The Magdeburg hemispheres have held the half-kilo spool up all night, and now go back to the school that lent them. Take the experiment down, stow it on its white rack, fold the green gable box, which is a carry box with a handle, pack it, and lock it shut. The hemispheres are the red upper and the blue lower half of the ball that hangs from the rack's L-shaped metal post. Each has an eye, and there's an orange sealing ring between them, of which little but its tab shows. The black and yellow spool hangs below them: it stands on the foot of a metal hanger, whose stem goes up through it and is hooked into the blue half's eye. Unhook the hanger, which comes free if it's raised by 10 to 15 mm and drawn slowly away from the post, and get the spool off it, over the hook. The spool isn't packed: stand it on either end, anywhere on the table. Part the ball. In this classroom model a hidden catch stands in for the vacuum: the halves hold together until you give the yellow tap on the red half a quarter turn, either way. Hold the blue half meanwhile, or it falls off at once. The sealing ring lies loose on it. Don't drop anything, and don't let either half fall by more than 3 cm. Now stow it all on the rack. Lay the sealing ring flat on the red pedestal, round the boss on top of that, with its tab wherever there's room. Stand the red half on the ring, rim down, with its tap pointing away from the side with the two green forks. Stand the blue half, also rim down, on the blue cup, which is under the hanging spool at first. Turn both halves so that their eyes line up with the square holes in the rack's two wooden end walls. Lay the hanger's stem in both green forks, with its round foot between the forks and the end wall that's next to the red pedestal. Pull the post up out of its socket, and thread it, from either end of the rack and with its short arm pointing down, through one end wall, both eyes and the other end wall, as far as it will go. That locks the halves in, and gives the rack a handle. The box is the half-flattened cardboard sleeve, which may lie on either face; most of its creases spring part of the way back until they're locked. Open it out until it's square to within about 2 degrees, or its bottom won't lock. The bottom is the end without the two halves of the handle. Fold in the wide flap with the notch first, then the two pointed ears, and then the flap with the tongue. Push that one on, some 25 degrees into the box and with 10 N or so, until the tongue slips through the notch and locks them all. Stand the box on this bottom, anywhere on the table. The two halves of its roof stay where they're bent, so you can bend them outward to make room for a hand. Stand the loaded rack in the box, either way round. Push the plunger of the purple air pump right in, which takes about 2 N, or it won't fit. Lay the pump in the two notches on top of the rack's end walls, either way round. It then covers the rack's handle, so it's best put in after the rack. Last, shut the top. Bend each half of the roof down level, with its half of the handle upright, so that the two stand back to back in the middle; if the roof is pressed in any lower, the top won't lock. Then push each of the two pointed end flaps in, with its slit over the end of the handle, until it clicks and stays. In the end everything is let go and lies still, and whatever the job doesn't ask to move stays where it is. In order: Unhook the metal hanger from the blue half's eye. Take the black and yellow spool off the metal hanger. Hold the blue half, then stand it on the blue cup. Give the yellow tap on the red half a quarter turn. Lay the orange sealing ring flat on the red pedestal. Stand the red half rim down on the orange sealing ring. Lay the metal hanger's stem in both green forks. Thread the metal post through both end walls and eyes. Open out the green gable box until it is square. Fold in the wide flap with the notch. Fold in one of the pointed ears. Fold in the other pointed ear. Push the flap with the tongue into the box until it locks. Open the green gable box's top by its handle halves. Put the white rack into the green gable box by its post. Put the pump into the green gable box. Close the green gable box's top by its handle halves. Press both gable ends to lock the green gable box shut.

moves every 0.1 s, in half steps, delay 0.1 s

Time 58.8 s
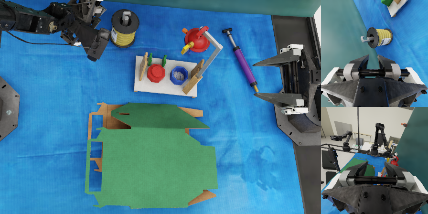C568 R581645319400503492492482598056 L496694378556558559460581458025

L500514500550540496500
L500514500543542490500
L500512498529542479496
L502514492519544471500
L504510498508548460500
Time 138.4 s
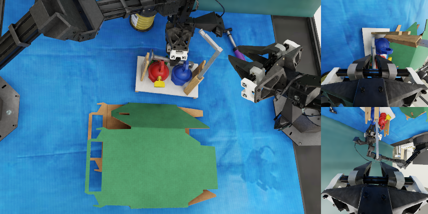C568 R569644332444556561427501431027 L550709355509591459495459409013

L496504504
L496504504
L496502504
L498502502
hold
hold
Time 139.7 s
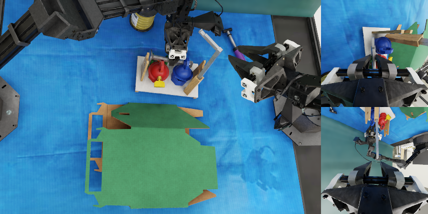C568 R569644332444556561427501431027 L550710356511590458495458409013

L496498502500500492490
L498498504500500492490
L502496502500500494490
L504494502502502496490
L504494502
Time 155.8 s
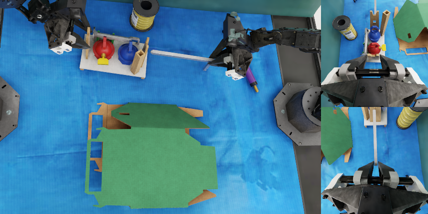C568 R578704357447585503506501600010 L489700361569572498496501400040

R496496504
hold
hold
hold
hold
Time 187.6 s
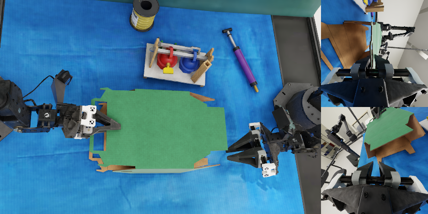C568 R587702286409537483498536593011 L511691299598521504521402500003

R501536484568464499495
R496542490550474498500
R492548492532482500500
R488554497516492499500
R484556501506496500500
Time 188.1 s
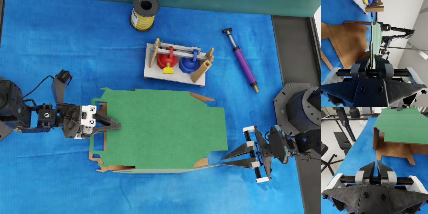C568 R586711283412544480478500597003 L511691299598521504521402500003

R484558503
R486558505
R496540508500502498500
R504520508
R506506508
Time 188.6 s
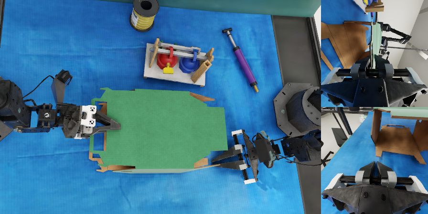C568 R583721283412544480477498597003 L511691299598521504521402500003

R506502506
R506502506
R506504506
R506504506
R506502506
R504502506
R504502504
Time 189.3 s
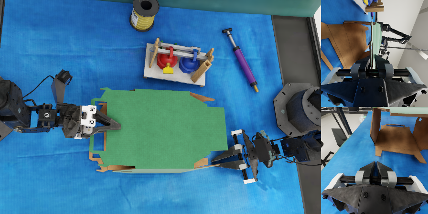C568 R583721283412544480477500597003 L511691299598521504521402500003

R504502504
R504502504
hold
hold
hold
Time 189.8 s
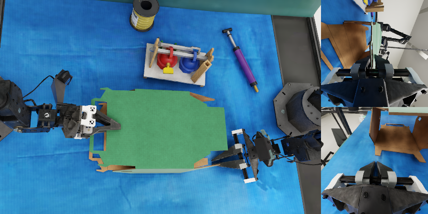C568 R584721284412544480478500597003 L511691299598521504521402500003

hold
R484496497
R470494495498500502500
R462494496
R456492496
R460492496
R460492494
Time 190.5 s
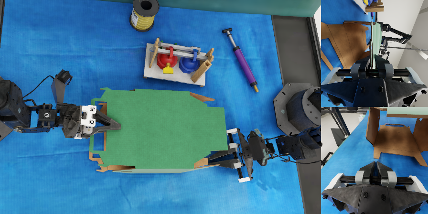C568 R579721284413545480478500597003 L511691299598521504521402500003

R462488494500498506500
R462486496498498508500
R462476496495496518500
R462464496495494526500
R460460496492496532500
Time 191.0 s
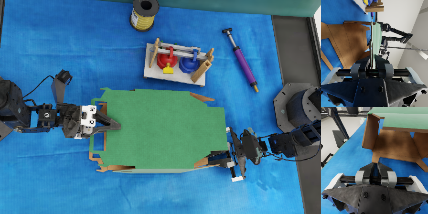C568 R573719284410538477475499597003 L511691299598521504521402500003

R456462498490498532500
R452466498491500530500
R452468498491500530500
R452472500493500526500
R452476500493502522500
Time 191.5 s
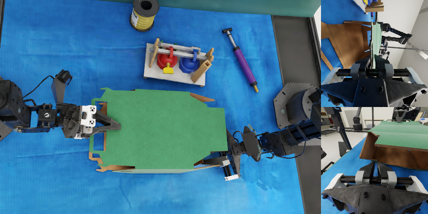C568 R565713284405518474473499596003 L511691299598521504521402500003

R452484504495502518500
R452488504497502514500
R470494505500502508500
R488498505500500502500
R522498507502502496500
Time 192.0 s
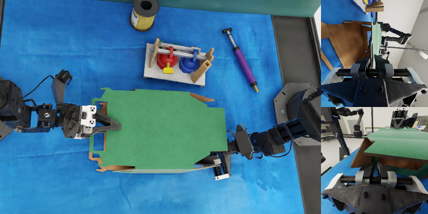C568 R560712284404511474474499596003 L511691299598521504521402500003

R552500509504502490500
R566494505505502488500
R568488499502502490500
R557488491500508492500
R547488484498512494500
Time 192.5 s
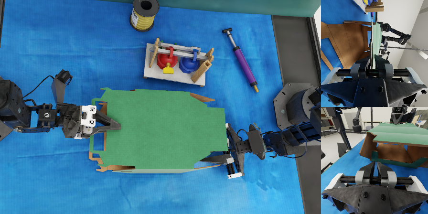C568 R572713286405520478477498597003 L511691299598521504521402500003

R524486461496518498500
R504486450494522502500
R493486448494522504500
R490486457494518504500
R494486464496518502500
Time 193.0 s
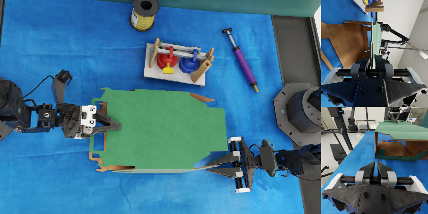C568 R575712278403521491490499600003 L511691299598521504521402500003

R496488468498516500500
R498490466498514500500
R497490470496512502500
R497492472496512502500
R499494472498510500500
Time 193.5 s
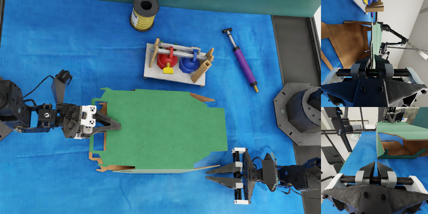C568 R576711273402521502502499600003 L511691299598521504521402500003

R499496478498506500500
R499498488
R498498498500502500500
R498498496
R496498494
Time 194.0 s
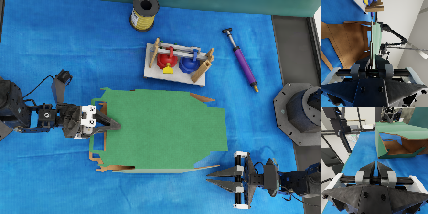C568 R576712272403522506506499600003 L511691299598521504521402500003

R496498492
R496496492
R496496492
R496496492
R496496494
R498496496
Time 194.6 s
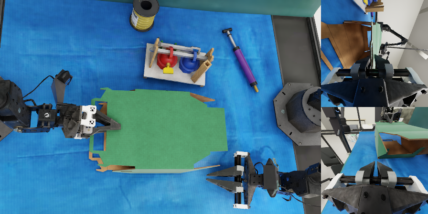C568 R576712272403522506506498600003 L511691299598521504521402500003

R498498494
R498496496
hold
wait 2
R480484499498500504500
R458474498498502506500
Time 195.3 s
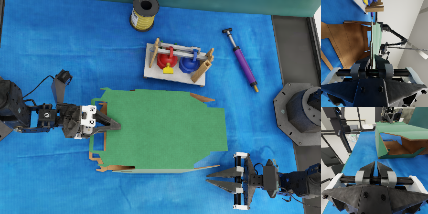C568 R575711271402521505505499600003 L511691299598521504521402500003

R459476514500504506500
R472484533504504506500
R488494539504502506500
R498496544504500506500
R496500546
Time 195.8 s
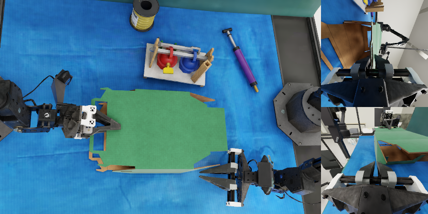C568 R570707275402516506506498600003 L511691299598521504521402500003

R492504548502502504500
R484506545500502504500
R480510543502502504500
R468510532502502504500
R461508524500502504500
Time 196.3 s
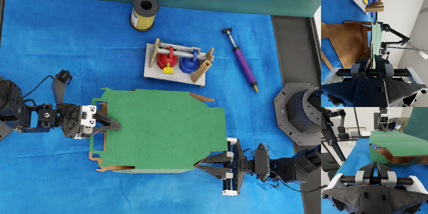C568 R566707281401512505504499600003 L511691299598521504521402500003

R457510526
R455510524
R477514521
R497516520504502496500
R531518522502500490500
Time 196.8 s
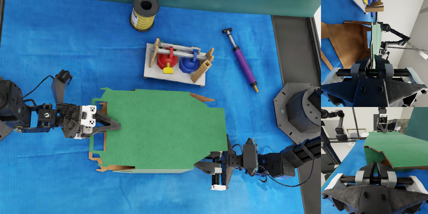C568 R559707284401511505505499600003 L511691299598521504521402500003

R561520529503498484500
R559516525503498484500
R565512521501496484500
R573514530499496482500
R553512525501496488500
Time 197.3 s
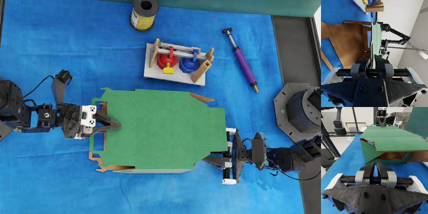C568 R571710289402521503503498600003 L511691299598521504521402500003

R528508543500498494500
R515506569
R510506587502502496500
R507508592
R506508590500500496500
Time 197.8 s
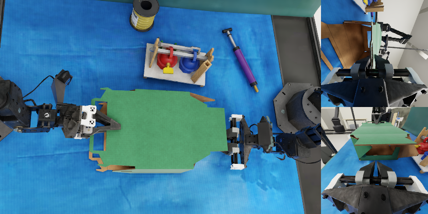C568 R574710301403523501501498600003 L511691299598521504521402500003

R506508584
R509512561
R510512547
R510512541
R510512547
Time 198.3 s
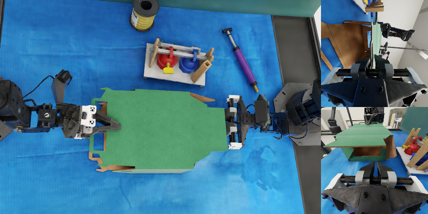C568 R573710313402522501500500600003 L511691299598521504521402500003

R510510541
R513512531
R513512525500498494500
R511512523
R513512523
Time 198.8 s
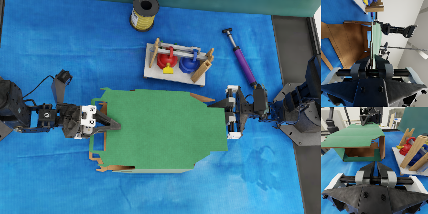C568 R572710320402522500500500600003 L511691299598521504521402500003

R513512523
R511512519
R513514515500502494500
R514514509500500494500
R514512505
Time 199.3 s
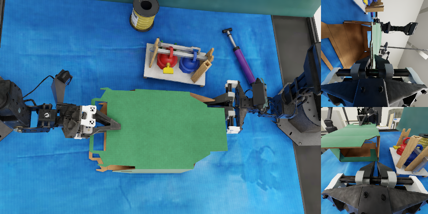C568 R572710322402522500500499600003 L511691299598521504521402500003

R514512507500502494500
R512512505500502494500
R512512505500502494500
R510510504
R508506502
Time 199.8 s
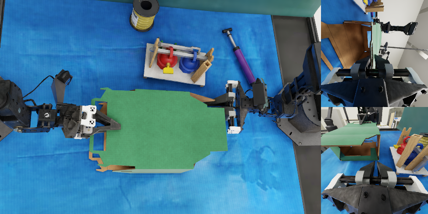C568 R573711323403524500500499600003 L511691299598521504521402500003

R504502502
hold
hold
R491496528500500502500
R481492557502498506500
R478488573502500508500
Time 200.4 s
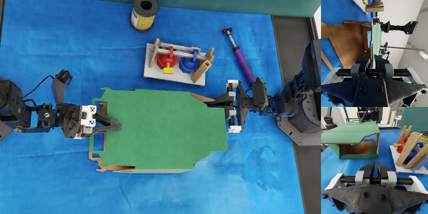C568 R573711327403524500500499600003 L511691299598521504521402500003

R464476540499498512500
R452468498499494512500
R466474464502492510500
R488484453500494508500
R486488449499496512500
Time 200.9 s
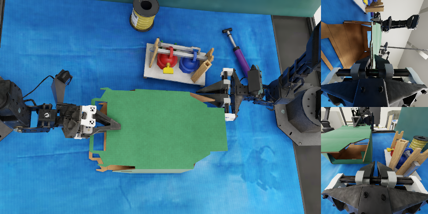C568 R568708330402519500499499600003 L511691299598521504521402500003

R480488451499498514500
R474492451499498514500
R468494452499498512500
R462498460498500510500
R458502464498500508500
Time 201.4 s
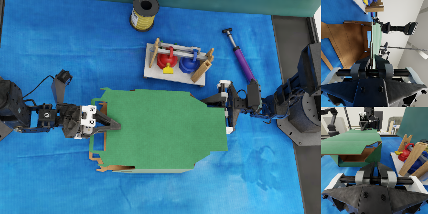C568 R565708320401513500499498600003 L511691299598521504521402500003

R453502472
R451502476
R471504487500498500500
R490504492500498498500
R522500503500494494500
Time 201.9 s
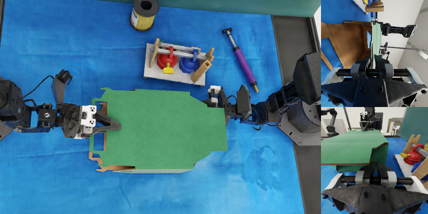C568 R559709318401512500500499600003 L511691299598521504521402500003

R542496510500492490500
R533494512500494492500
R531488512500494494500
R532488508500492494500
R532488508500492496500
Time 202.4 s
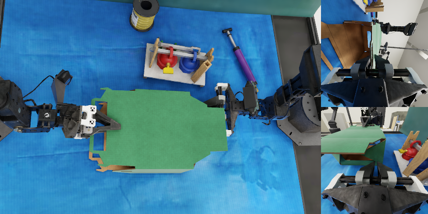C568 R567710320402520495495499600003 L511691299598521504521402500003

R528490507500494496500
R522490505500494498500
R518490505500494498500
R516492503500494498500
R514490503
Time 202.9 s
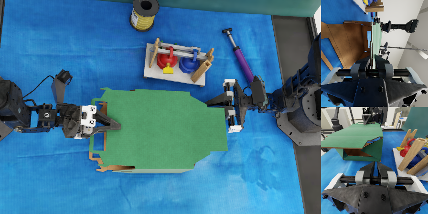C568 R572709322403524492491499600003 L511691299598521504521402500003

R512492503500496500500
R504492500
R494490496502496502500
R492492496
R494494496
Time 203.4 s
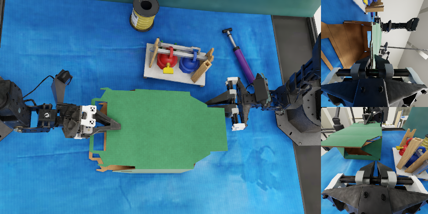C568 R574709322404525490490499599003 L511691299598521504521402500003

R494494498
R494492498
R494492498
R496494498
R496498500
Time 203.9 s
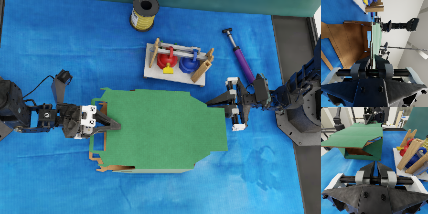C568 R574708322404525490489499599003 L511691299598521504521402500003

R496498500
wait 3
R509472518500504496500
R520446537498506490500
R522426541498510490500
R521422529500510490500
R508414502500504494500
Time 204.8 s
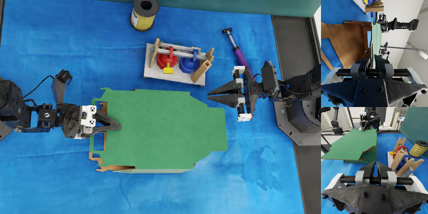C568 R575695328404527494493499600003 L511691299598521504521402500003

R496406492500504498500
R490432459500502500507
R485460433498500500507
R489486441496498500505
R487494441494500500511
